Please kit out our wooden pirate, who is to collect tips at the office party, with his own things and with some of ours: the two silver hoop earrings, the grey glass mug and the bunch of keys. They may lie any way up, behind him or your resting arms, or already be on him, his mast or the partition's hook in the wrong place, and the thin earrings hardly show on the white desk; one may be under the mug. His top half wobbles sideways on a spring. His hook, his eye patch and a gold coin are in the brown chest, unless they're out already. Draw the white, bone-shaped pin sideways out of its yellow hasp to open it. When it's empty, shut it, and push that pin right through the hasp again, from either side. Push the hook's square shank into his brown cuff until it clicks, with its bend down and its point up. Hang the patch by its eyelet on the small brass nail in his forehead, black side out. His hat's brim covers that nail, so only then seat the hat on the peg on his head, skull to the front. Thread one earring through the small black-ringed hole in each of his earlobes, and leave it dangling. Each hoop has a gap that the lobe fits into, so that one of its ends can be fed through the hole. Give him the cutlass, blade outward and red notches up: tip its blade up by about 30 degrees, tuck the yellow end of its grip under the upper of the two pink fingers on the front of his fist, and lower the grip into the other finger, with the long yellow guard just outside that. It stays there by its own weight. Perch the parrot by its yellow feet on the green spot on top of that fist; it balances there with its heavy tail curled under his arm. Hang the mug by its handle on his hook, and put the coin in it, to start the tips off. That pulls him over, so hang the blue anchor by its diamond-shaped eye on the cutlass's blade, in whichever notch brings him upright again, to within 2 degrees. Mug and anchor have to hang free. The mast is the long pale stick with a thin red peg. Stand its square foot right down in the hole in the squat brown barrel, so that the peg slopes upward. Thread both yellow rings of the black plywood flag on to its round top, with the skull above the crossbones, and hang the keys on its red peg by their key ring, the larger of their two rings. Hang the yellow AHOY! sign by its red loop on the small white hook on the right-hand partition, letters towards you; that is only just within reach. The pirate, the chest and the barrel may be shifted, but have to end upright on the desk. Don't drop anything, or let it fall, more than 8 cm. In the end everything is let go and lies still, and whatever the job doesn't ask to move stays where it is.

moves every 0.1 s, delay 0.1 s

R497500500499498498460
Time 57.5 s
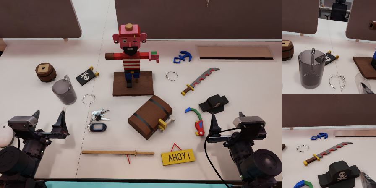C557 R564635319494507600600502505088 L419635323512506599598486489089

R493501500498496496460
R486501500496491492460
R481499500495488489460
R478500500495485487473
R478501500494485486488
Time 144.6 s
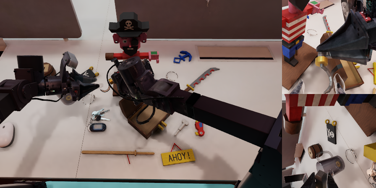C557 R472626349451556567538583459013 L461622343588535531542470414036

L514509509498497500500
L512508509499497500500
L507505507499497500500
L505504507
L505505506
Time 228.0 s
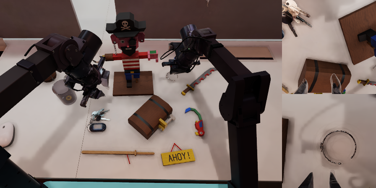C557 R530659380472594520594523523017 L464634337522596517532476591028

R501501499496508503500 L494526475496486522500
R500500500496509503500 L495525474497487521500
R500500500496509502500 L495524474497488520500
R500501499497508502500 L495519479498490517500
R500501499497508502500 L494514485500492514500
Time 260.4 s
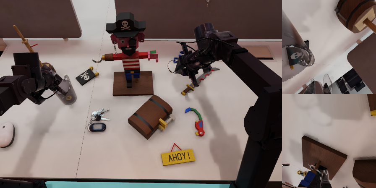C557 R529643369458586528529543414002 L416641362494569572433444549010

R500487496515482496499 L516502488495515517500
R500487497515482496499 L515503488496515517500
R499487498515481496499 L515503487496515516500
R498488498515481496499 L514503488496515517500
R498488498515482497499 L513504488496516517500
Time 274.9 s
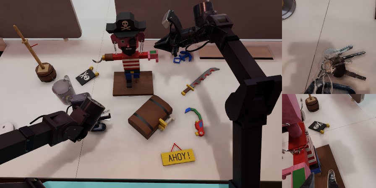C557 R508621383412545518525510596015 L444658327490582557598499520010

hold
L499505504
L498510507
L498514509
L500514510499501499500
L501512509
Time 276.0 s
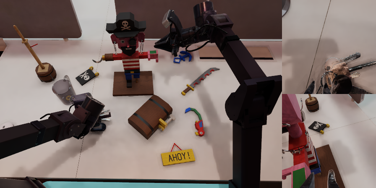C557 R508620383412545518525510596015 L442666331489582556598500521010

L502504503
L502505504
L501505504
L501504504
L501503502500500498490
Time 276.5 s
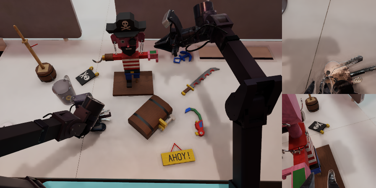C557 R508620383412545518525510596015 L442668333489582556598500521010

L502502501500500498490
hold
hold
hold
hold
hold
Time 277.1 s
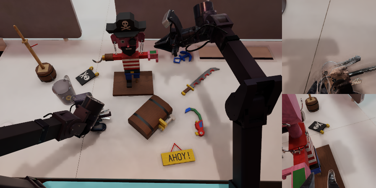C557 R508620383412545518525510596015 L442668333489582557598498521004

hold
hold
hold
L500496499
L499490499
L499485499
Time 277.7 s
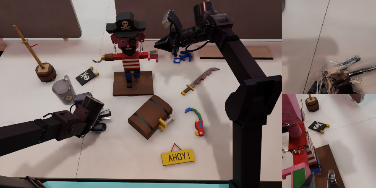C557 R508620383412545518525510596015 L443668333490583556598498520004

L499479502
L500477504
L499477503
L498475503
L498472503
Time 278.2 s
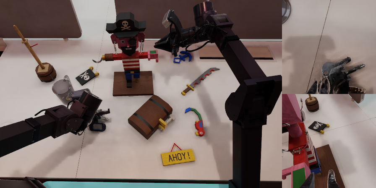C557 R508620383412545518525510596015 L443661332491584554598498520004

L499469503
L499469502
L499468502
L498468502
L497468502
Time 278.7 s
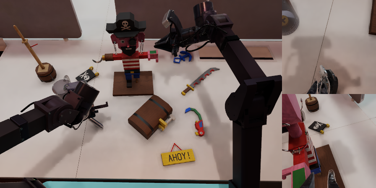C557 R508620383412545518525510596015 L443649333491584554598498520004

L497468502
L498467502
L498467502
L497470502
L497474501
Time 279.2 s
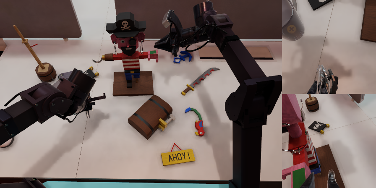C557 R508620383412545518525510596015 L443637333491584554598498520004

L497482502503499501497
L497489502503499501497
L497492503503499501497
L497492503503499501497
L498492503503499501497
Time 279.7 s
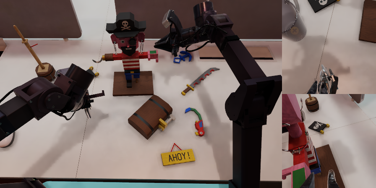C557 R508620383412545518525510596015 L443633332491584553598498519004

L498492504503499501497
L497493503503499501497
L498496502
L499498501
hold
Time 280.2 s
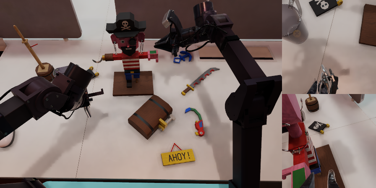C557 R508620383412545518525510596015 L442632333490583555598498520004

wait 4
R507497498 L498497501498500503497
R514493497 L495495501497500505497
R520491494500500499540 L490490504495500510497
R522489491501499499540 L487485507494500513497
R515496484501498496531 L488483510495501512497
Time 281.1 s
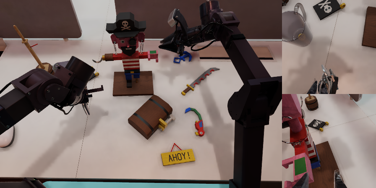C557 R514619382413546518525511596037 L441627335484583553598505521004

R508501480502497495513 L489484510496501510497
R505510473502497492500 L489483516498502508497
R507517468502497489500 L488480522500503508497
R508516470503497488500 L489480523500503508497
R508515471504497489500 L487482524500503508497
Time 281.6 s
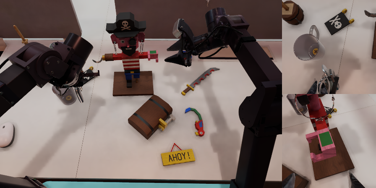C557 R519623369418555514522508597059 L436616345474580554597518518004

R508517469503496489500 L484485525500503508497
R508517468502496489500 L481485528500503508497
R506511479502497492500 L488490519500503505497
R506512477502497492500 L486494519499503506497
R507515471501497490500 L481495524499503506497
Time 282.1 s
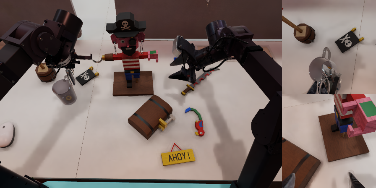C557 R522629357424564511517504598059 L430609356469577556595526516004

R509517467501497489500 L476495530499503507497
R506511478501497492500 L485497521499503505497
R507512478501497492500 L486500520498503505497
R509515471501496490500 L481503523498503505497
R510517465500496489500 L474505528498502506497
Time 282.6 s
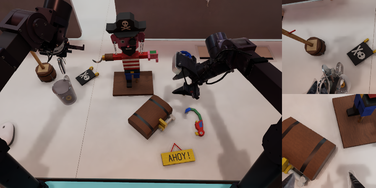C557 R525635344432573507512502599059 L421607367463574556593536513004

R507512477500497492500 L483504520498502504497
R508513477500497492500 L485506519498503504497
R509516471500496490500 L482508523498503504497
R511517465500495488500 L476511528498502505497
R508512476500496492500 L484509519498502503497
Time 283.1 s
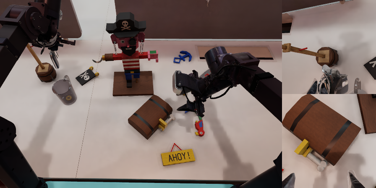C557 R528642329442582503505501600059 L408611379457572554589545511004

R509513476500496492500 L488509517498502502497
R511516470500495490500 L487510520499502502497
R512518464500494488500 L483515524498502503497
R509512477500496491500 L488511516499502502497
R510513477500496491500 L492506510
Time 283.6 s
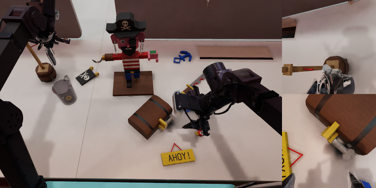C557 R531647316452588498498501600059 L401616388453572552586550508004

R512516471501496490500 L493504508500502500497
R514518466501495489500 L493508508
R514517471501495490500 L490509505
R512516476501495491500 L490507502
R509511485501497493500 L493505501
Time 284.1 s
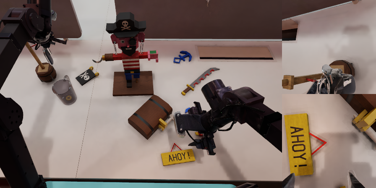C557 R535653304462593497491500600059 L397618390453571552586551507004

R508509488501498494500 L498500500
R508510488501498494500 L501497501
R508510487500498494500 L502498500
R507508491500498495500 L502499500
R506506493501499496500 L502499500
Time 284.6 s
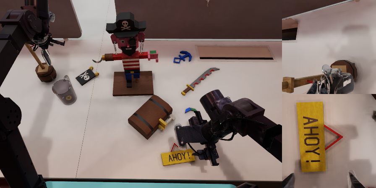C557 R538656298469595496487499599059 L395619390453572552586551507004

R506507493501499496500 L502499501
R506507492500499496500
R506507493500499496500
R506506493500499496500
R506505495500500497500
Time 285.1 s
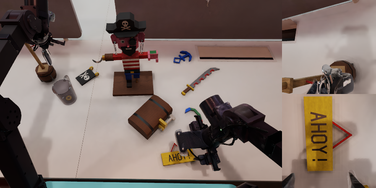C557 R539658295471596497484499599059 L396619390455572553586550506004

R505504497
R504503498
R503503498
R503503498
R504503499
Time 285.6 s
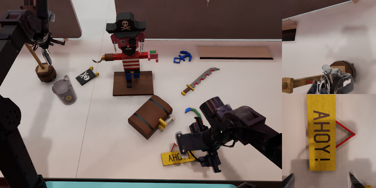C557 R539659294472596497484499599059 L396619390455572553586550506004

R503502499
R502501499
hold
hold
hold
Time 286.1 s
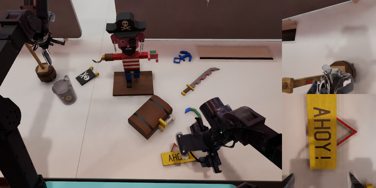C557 R540659294473596497484499599059 L396619390455572553586550506004

L499498500
L497497500500499501497
L495499499
L494501499
L492502499
L493501499
L494502499
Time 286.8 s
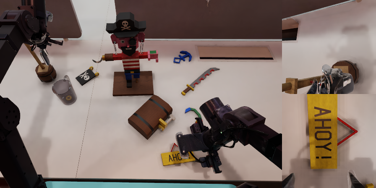C557 R540659294473596497484499599059 L393619390454571552586551507004

L495502500
L494502500
L494501499
L494501499
L494501500
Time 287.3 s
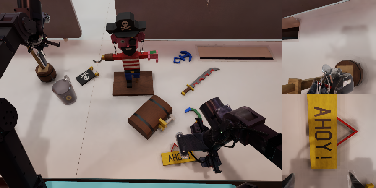C557 R540659294473596497484499599059 L390620389454571552586551507004

L495502500
L495502500
L497501500
hold
hold
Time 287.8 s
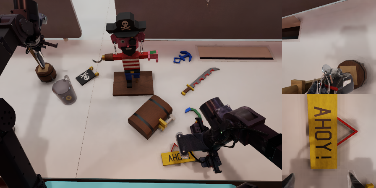C557 R540659294473596497484499599059 L388621389454571552586551507004

hold
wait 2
L500499500500500500514
L500499500500500500505
hold
hold
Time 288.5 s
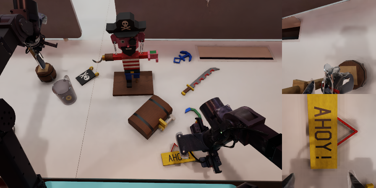C557 R540659294473596497484499599059 L388621389454571553586551507008

hold
hold
L501499498
L501498497
L502497496
L503497496
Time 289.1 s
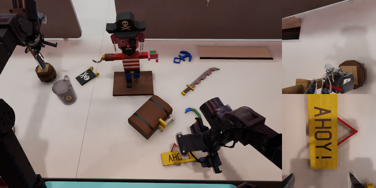C557 R540659294473596497484499599059 L388620389454571553586551507007

L504494495
L506492493
L509485489
L511479486
L511481486
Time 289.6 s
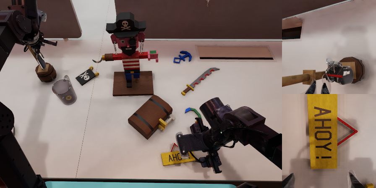C557 R540659294473596497484499599059 L391615386454571553586551507007

L508486488
L504495492
L501500496
L500501498
L499501498
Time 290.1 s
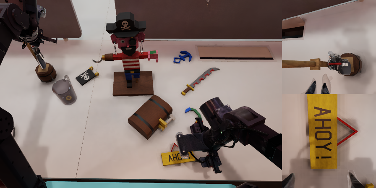C557 R540659294473596497484499599059 L394609383454571553586551507007

hold
hold
hold
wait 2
R498507500
R496513500
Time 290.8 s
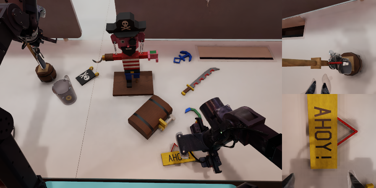C557 R540659294473596497484499599059 L393610383453571553586551508007

R494520500
R493524501
R494521502
R495516502
R496511502
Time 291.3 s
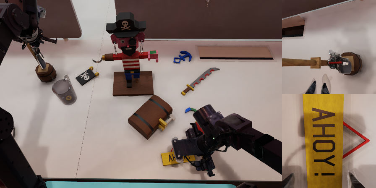C557 R538669293474596496484500599059 L393610382453571553586551508007

R497509501
R498505502
R499502501
R500501501500500500460
R500501500500500500460
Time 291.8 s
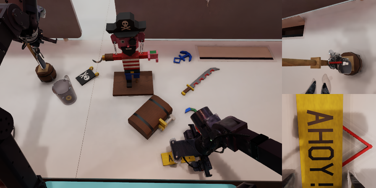C557 R537671293473596496484499599046 L393610382453571553586551508007

R499501500500500500460
R499501500500500500460
R500501501500500500460
R500500501500500500460
R500494500
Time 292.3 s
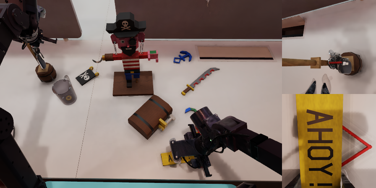C557 R537671293473596496484499599041 L393610382453571553586551508007

R500488500
R500479500
R501473499
R501476498
R501482497
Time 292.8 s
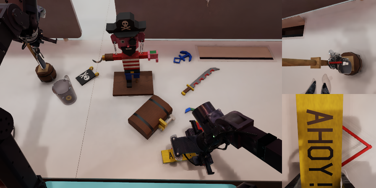C557 R537662294473596497484498599041 L393610382453571553586551508007

R501491497
R501496499
R500498500
R500498500
hold
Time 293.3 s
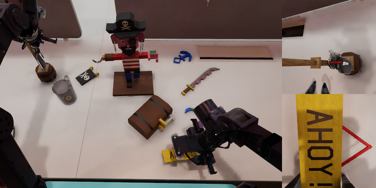C557 R537660293474596496484499599041 L393610382453571553586551508007

hold
hold
hold
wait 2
R504497507503500501490 L504504499498502499540
R508495513506500501490 L508507497496503499540
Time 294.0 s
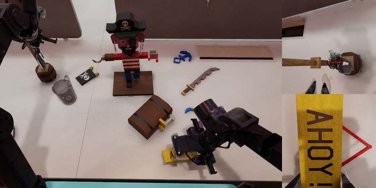C557 R537660294473596497484499599041 L394610382453571552586551507021

R509494517508499502490 L512512495493507498540
R508495518509499502490 L515515495491509498534
R510493526511499502490 L512514496492508498522
R512492534513499503490 L509511498494507498508
R509493530512499502490 L506509500496505498500
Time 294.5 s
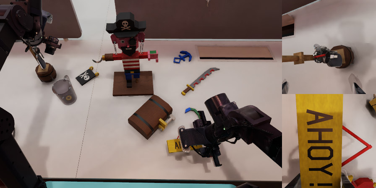C557 R543657304471595512486484598041 L399614380460577549587549494074

R506493530512499503490 L508511501495506498500
R507492534512500503490 L510514501494507498500
R508491540514500504490 L511516501492509497500
R504494529510499503490 L508513501494507498500
R504493529510499503490 L509514503494508497500
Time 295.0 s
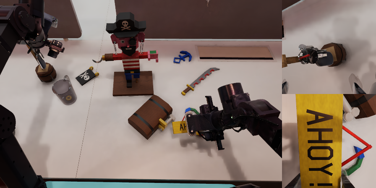C557 R547654318469591527488468594041 L401618380466581547588546485074

R506492533511500503490 L511515504494509496500
R508490540513501503490 L514519505492511495500
R504492529510500502490 L510514503494508497500
R504492529510500502490 L511514504494509497500
R506491534511500502490 L513516505494510496500
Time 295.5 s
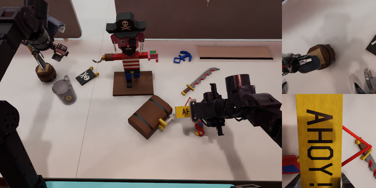C557 R551652332467585541491454588041 L406624382475587543587540470074

R508489541513500502490 L515520505493511495500
R504490530511499502490 L511515503494508496500
R504490529510499501490 L512514504494509496500
R506490534511500501490 L514517505494510495500
R509488540513500501490 L517522505493511494500
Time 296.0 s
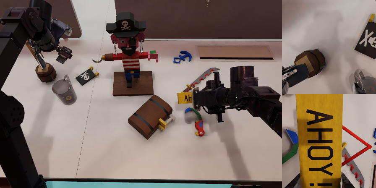C557 R555649347468578553493442581041 L411631384485591538584532456074

R505490529510500501490 L513516503494508495500
R505489529510499501490 L513516503494508496500
R506488534511500501490 L515518503494510495500
R509486541514500501490 L518524503492511494500
R505488529511500500490 L514517502494508495500
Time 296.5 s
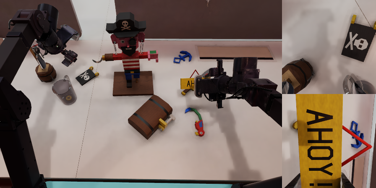C557 R559645362468569565494430572041 L417639386496595531579522443074

R505488529510499500490 L515518501494508495500
R507487534511500500490 L516520502493510494500
R509485540513500500490 L519526502492511494500
R506487528511500500490 L515520499493508495500
R505487528511499500490 L514517499494507495500
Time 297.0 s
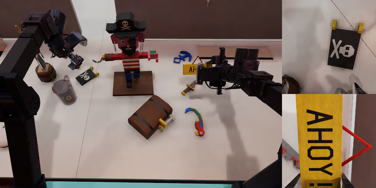C557 R562642376469560574495421562041 L423648387504598521573511433074

R506486534512500500490 L515518499494508494500
R509485540513500500490 L516524499492509494500
R506487528510500500490 L514518498494507495500
R506486528510500500490 L511513497496505496500
R506485533512500500490 L509509498497504496500
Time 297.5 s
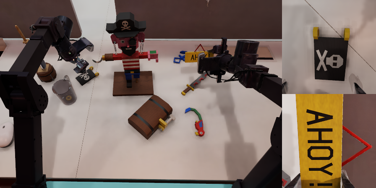C557 R565639389470551581495415552041 L427655388510598514568503426074

R509484539514501500490 L508512499496504496500
R507487527511501500490 L507510498496504497500
R506485527511500500490 L506505497497503498500
R508484533512501500490 L505502497499502498500
R510483538514501500490 L504503498
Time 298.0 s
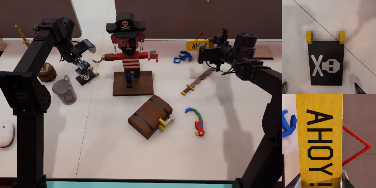C557 R568635405471537588495407538041 L429658388512599511565500424074

R507487526511501500490 L503501499
R508486526511501500490 L503498500
R509483533513501500490 L502499499
R511483536515501500490
R510485531514501501490
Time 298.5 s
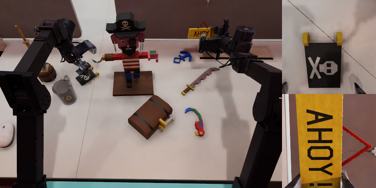C557 R572632418473525593495403524041 L430659387514599510564499423074

R509485526513501501490
R505487515509501500490
R505488513508501500490
R506487515509501500490
R507489515509501501490
